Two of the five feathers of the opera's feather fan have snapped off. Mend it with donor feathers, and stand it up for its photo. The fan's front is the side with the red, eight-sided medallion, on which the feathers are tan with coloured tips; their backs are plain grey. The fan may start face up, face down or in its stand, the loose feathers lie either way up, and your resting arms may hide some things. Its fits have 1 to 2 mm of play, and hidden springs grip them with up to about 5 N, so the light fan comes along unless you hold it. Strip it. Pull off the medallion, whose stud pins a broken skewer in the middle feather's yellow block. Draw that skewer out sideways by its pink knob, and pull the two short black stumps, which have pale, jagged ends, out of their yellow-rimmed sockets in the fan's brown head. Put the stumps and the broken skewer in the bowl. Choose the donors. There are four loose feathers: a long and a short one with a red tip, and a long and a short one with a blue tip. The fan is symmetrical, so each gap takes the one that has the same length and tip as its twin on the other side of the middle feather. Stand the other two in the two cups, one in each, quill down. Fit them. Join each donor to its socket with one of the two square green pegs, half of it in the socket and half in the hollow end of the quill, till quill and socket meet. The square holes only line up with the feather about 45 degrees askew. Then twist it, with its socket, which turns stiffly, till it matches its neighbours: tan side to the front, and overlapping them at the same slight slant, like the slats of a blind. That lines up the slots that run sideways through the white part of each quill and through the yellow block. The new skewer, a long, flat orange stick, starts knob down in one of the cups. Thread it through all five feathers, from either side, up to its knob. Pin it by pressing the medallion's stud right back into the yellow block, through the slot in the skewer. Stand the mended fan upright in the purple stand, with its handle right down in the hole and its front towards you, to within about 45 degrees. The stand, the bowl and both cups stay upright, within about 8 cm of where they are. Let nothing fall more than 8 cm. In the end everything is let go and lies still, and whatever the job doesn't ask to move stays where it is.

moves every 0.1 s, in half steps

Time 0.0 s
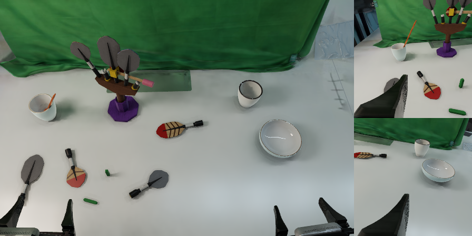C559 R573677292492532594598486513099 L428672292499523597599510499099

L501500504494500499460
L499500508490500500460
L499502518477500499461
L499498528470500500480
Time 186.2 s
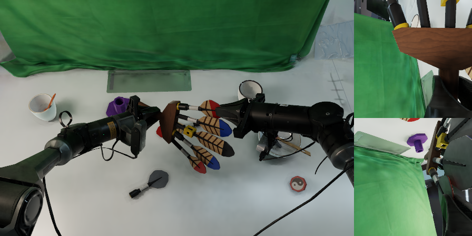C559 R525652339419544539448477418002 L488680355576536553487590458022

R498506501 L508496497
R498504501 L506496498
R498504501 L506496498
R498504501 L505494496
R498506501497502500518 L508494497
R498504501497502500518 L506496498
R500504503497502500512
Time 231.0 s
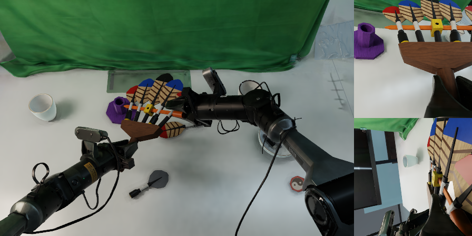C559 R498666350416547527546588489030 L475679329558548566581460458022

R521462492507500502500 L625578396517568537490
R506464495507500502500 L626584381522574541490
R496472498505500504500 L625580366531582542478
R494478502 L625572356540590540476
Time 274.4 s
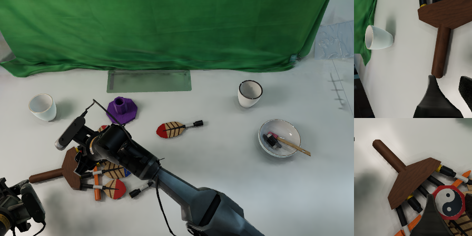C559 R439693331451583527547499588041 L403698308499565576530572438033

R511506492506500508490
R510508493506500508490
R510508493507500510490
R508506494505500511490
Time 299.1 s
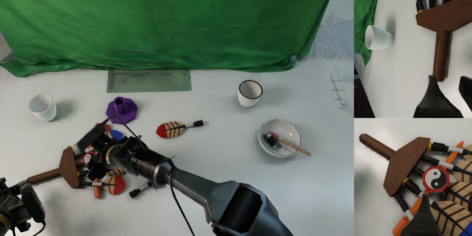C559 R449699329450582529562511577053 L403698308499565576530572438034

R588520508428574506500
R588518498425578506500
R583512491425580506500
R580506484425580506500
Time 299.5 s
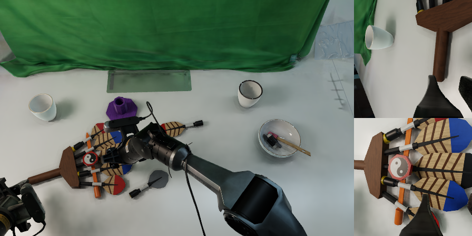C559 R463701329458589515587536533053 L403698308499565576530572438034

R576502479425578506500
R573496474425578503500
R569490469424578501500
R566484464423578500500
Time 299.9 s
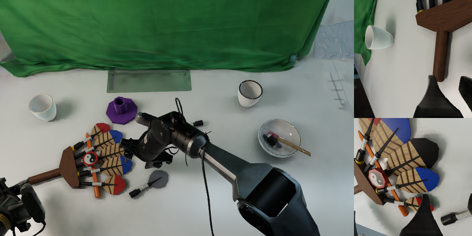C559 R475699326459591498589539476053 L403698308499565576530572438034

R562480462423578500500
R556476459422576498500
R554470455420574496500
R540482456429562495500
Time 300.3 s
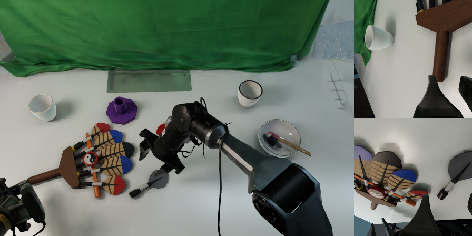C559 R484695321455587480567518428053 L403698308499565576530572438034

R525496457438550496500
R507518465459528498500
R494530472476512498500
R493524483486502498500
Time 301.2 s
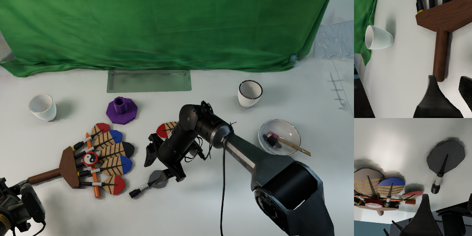C559 R486697316453583471554501416053 L403698308499565576530572438034

R498506494
R499506496
R499504496
R500504497
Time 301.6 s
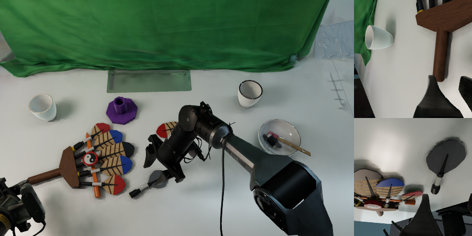C559 R485698316453583470554500416053 L403698308499565576530572438034

hold
hold
hold
hold
R495512496500500500474
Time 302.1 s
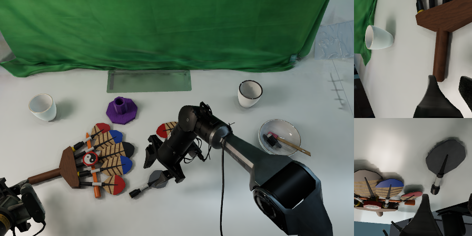C559 R485698315453583469554500416047 L403698308499565576530572438034

R491526494500500500474
R481548491500500500486
R472562489
R473554490
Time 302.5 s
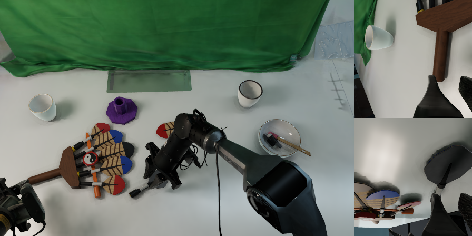C559 R484705313454583467554497416028 L403698308499565576530572438034

R477540492
R486518498
R492506503
R495500506
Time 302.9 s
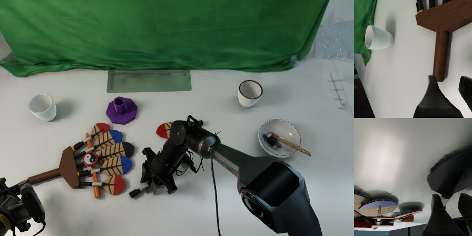C559 R481710312454583468554498416028 L403698308499565576530572438034

R498500507
R498500504
R498500504
hold
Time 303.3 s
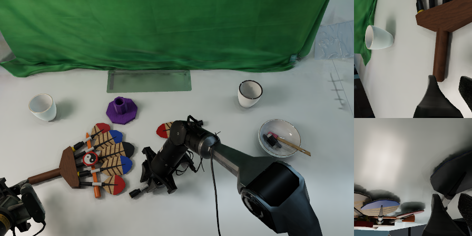C559 R481710312453583469554499416028 L403698308499565576530572438034

hold
hold
R498498501501500502472
R498498501501500502473
R500500500500500500487
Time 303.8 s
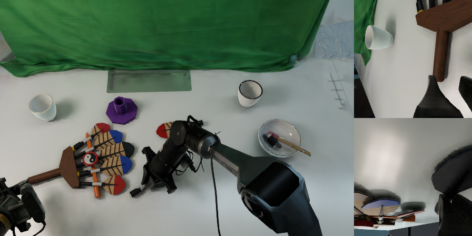C559 R480710312453583469554500416010 L403698308499565576530572438034

R500500500500502500491
R502500499500502500491
R502500499500500500491
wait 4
R502484499
R502470499
R508448514507498500491
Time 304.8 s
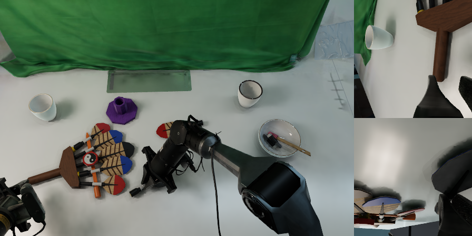C559 R480708312453583470554500416010 L403698308499565576530572438034

R516430528514496499491
R537440574533488501491
R560458612549484499491
R579472635559480496491
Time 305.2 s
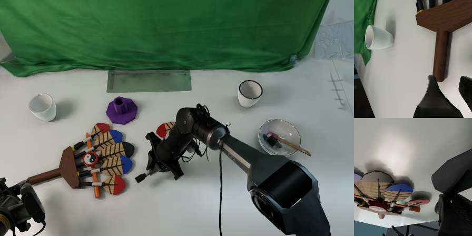C559 R484701320453586478558511419010 L403698308499565576530572438034

R585476643562478494491
R589470645566476491491
R591464641566476489491
R599458635564476483491
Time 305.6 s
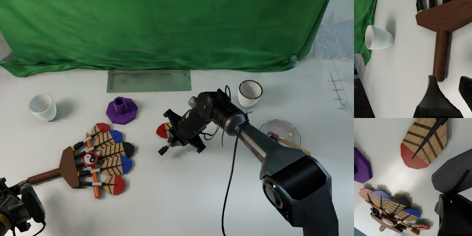C559 R501699344459591503570534437010 L403698308499565576530572438034

R603454633562476479491
R609448628561476475491
R613444623560474473491
R618438617559476469491
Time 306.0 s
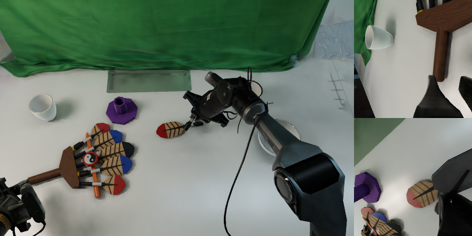C559 R518694363468591526582540459010 L403698308499565576530572438034

R620434613557476466491
R624428605554476463491
R628424600552476459491
R632420592550478456491
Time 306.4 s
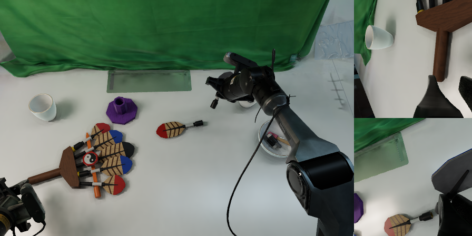C559 R535688377479588543592533479010 L403698308499565576530572438034

R633416586549480452491
R623422573543482454491
R612428564538484457491
R572460544527490473491
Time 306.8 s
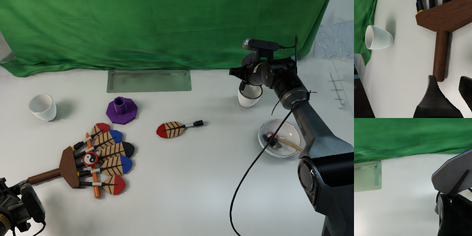C559 R555679389493581559599513494010 L403698308499565576530572438034

R540488528518494484491
R516496515511496492491
R510494510508498494491
R509486508508500497491
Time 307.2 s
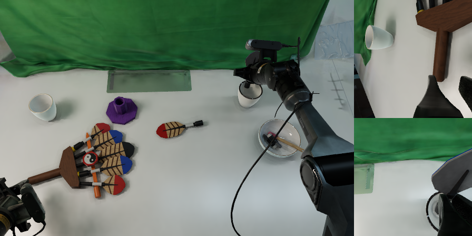C559 R559680391495578563600508498010 L403698308499565576530572438034

R507484510506500498491
R507482510506500498491
R507482510506500498491
R506482508506500498491
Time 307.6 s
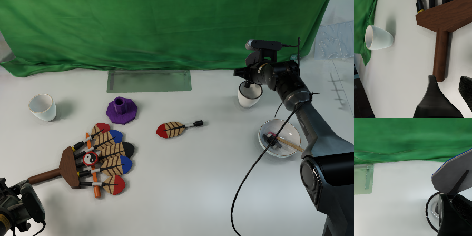C559 R559680391496577563600507498010 L403698308499565576530572438034

R506484508
R504488505
R502492503
R501496502
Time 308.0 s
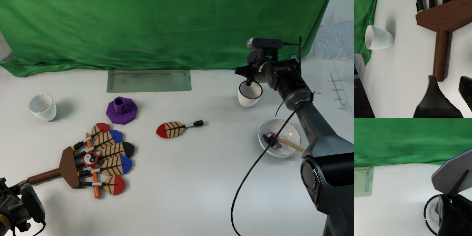C559 R559678392496576565600507498010 L403698308499565576530572438034

hold
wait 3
R499512496
R498526494
R497550490501498502491
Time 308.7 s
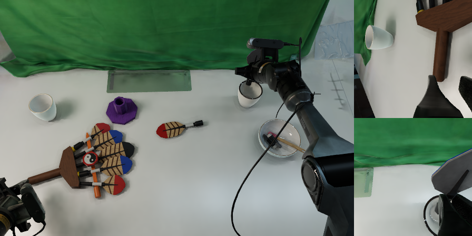C559 R560679392496575566600506499010 L403698308499565576530572438034

R495572484
R495582484
R495582484
R495566489
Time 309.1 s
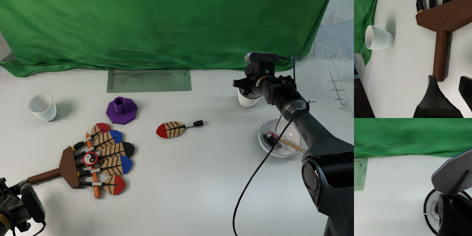C559 R560689390495574567600507500010 L403698308499565576530572438034

R493556490
R494540492
R492530493
R492524493
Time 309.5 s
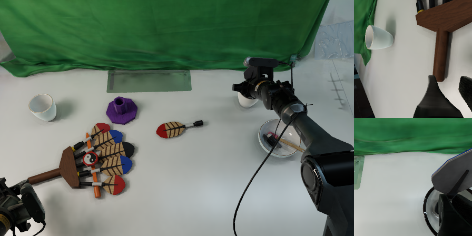C559 R560692390495573568600507500010 L403698308499565576530572438034

R492524493
R491524492
R491524492
R495522494
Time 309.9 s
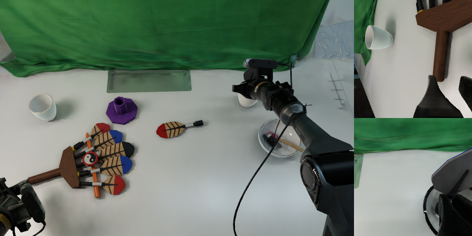C559 R560694389495574567600507499010 L403698308499565576530572438034

R496514495
R498506497
hold
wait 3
R500498500501500502514 L494500509501492494493
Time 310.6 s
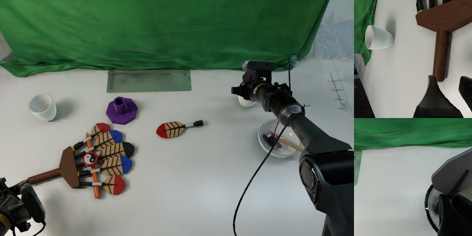C559 R559696389495575566600507499011 L403698308499565576530572438032

R500498500501500502514 L490498517500484490493
R500498500501500502510 L486498535499464478500
L482500546496448468500
R500486490 L492506553492430452500
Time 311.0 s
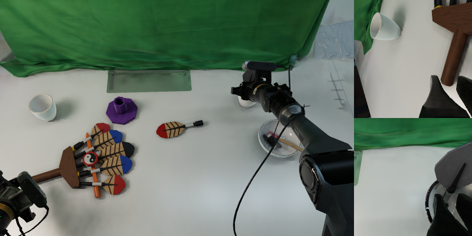C559 R559696388495575566600507499022 L402697314492566575549568445027

R500476480 L507512554489418438500
R503456463 L529518550485414429500
R505442452 L543522545483412426500
R506444454 L550514555484412427500
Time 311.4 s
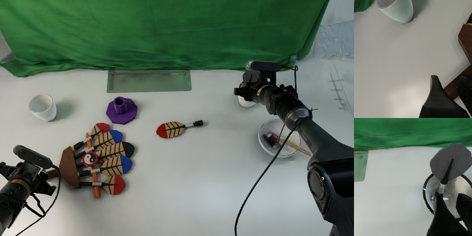C559 R560689383495574567600508499022 L407699323485575565588539474027

R505456459 L555506564485410429500
R503478473 L572500571482412429500
R501494484 L592500571481414427500
R500500490 L623504556474426427500
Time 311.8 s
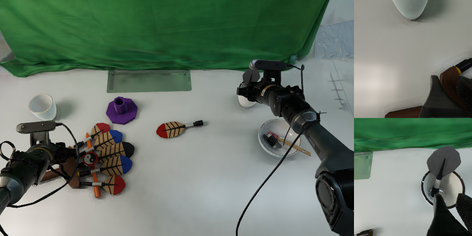C559 R560684380495574568600508499022 L419698336488585552598502520027

R500502493 L644506541471436427500
R501502494 L658506526468448429500
R501500494 L662504518466456430500
R499500496 L659502520464450427500
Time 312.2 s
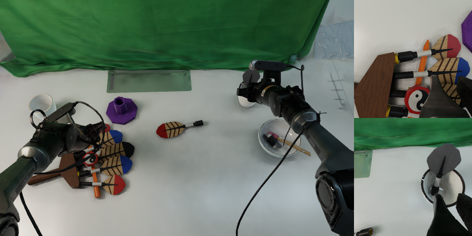C559 R560684379495574567600508499022 L443697342510592537581471551027

L653502526460442425500
L644500534457434425500
L637500538456432426500
L634494538451434427500
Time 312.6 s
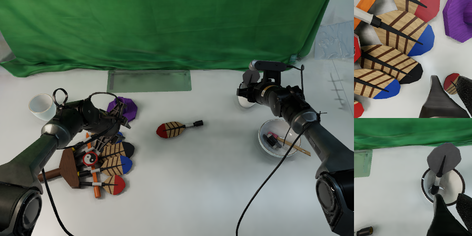C559 R560684379495575566600508499022 L466697350536589527539459583027

L634490538448436426500
L638482535443442425500
L639476534440446425500
L629486527445458436500
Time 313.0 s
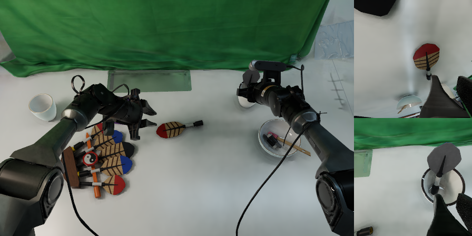C559 R560684379495575566600508499022 L487694358562576521492479598027

L619496520451468444500
L587514511468482466500
L561526502483494483500
L535522497492500493500
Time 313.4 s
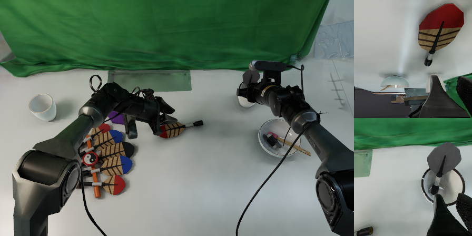C559 R560684379495575566600508499022 L499696361572567518478498598027

L519512496
L512504499
L509502498
L509502498
L508502497
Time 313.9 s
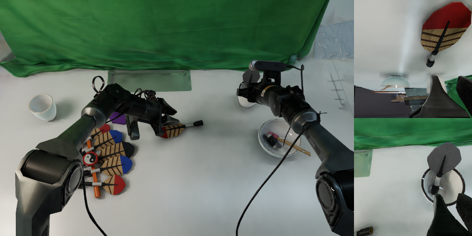C559 R560684379495575566600508499022 L501697361573566517478499598027

L508502497
L506502498
hold
hold
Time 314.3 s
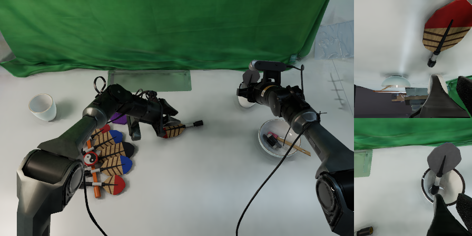C559 R560684379495575566600508499022 L502697361573566516478500598027

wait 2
L504510499
L508520501501500502500
L517538503
L523552501502500503500
L531554505
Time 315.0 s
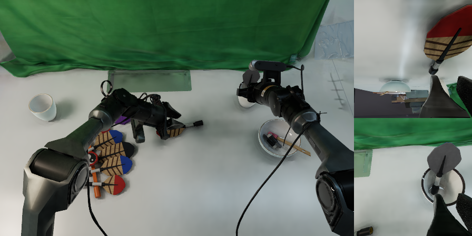C559 R560684379495575566600508499022 L505703361573567517478499598027

L536552506
L530538508
L522524506
L511508505
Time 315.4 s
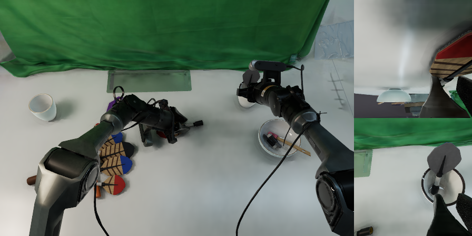C559 R560684379495575566600508499022 L510710362572567517479498598027

L505500504
hold
hold
hold
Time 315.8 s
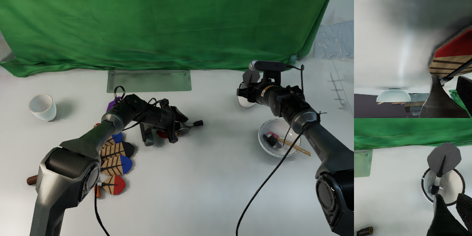C559 R560684379495575566600508499022 L510710362572567517479498598027

hold
L500502500500500500473
L500502500501500502473
L500500500500500500488
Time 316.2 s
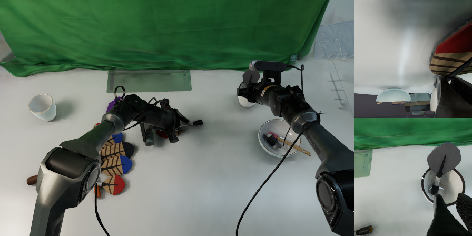C559 R560684379495575566600508499022 L510710362572567518479498598010

L496504498498500501491
L496504498498500501491
L497502500498500501491
L497502500
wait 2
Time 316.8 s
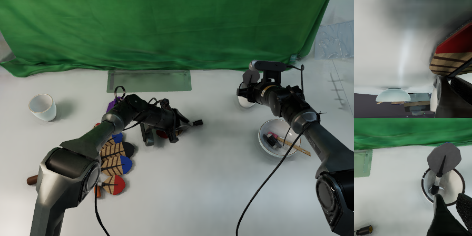C559 R560684379495575566600508499022 L510710362572567518478498598010

hold
L497486500
L499472498
L484446499506504505491
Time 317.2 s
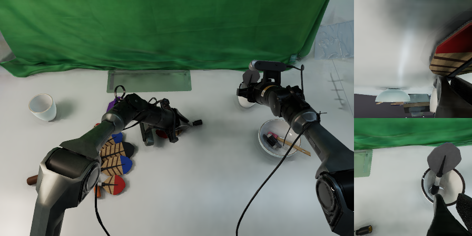C559 R560684379495575566600508499022 L510710362572567517478499597010

L471420501513508508491
L427410509527522517491
L387418516538532529491
L355432519543538538491
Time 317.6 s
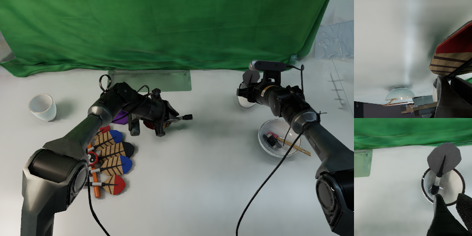C559 R560684379495575566600508499022 L502700363567572517488487599010

L346440516545542544491
L346444514543542545491
L348442512542542546491
L349442517541540549491
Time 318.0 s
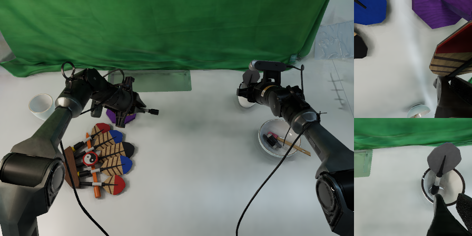C559 R560684379495575566600508499022 L473692366550584521520465592010

L348440520541538549491
L348438520538538552491
L347438518535538554491
L345440519531538556491
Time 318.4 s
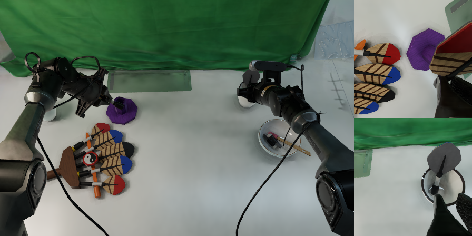C559 R560684379495575566600508499022 L448685369531591529549459577010

L347444521530536558491
L346448524525536561491
L345450525522536563491
L343448523519536566491
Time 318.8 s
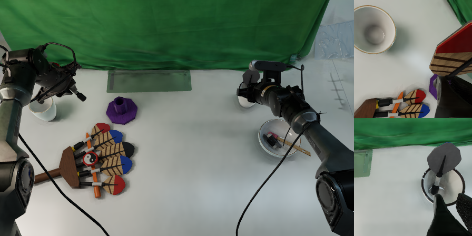C559 R560684379495575566600508499022 L423677374508592538575470559010

L343456519513534565491
L358466513507528560491
L374474508502524553491
L420496506498516534491
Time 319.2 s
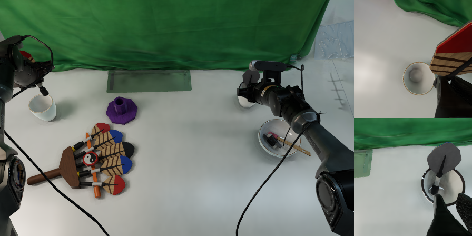C559 R560684379495575566600508499022 L400673375486590540589494546010

L458516506496510518491
L483516507499504508491
L493506508
L496498505
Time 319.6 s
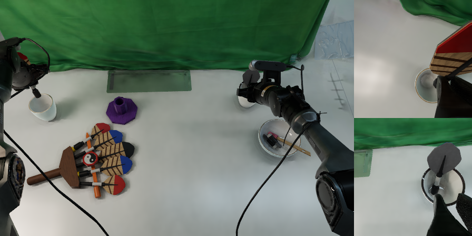C559 R560684379495575566600508499022 L396676376482590539590499544010

L498496504
L500496503
hold
hold
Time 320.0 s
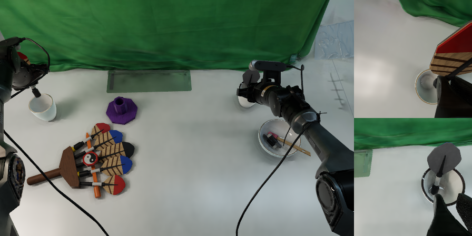C559 R560684379495575566600508499022 L396676376482590539590499544010

hold
hold
hold
hold
L502506499
